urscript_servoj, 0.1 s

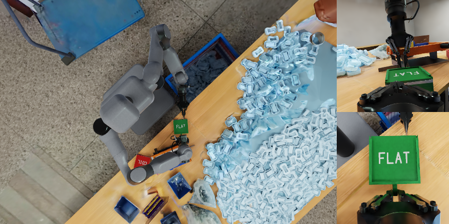R joints -138 -80 89 84 36 -6 -60, 405 76 22, -19 16 -97, 63 77 0, 9. L joints -67 48 144 -117 -26 -24 21, 324 179 38, 77 -63 -11, -63 -77 -8, 0. Camera 153 167 2011, 3 -2 -100, 69 72 1
servoj([-2.4148, -1.3879, 1.5475, 1.4699, 0.6296, -0.1132, -1.0390]) # right
rq_move(229) # right
servoj([-1.1679, 0.8437, 2.5130, -2.0387, -0.4593, -0.4249, 0.3744]) # left
rq_move(255) # left

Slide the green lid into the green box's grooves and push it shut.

servoj([-2.4151, -1.3897, 1.5471, 1.4716, 0.6348, -0.1084, -1.0381]) # right
rq_move(255) # right
servoj([-1.0957, 0.8404, 2.4623, -2.0432, -0.4793, -0.4702, 0.3965]) # left
rq_move(211) # left
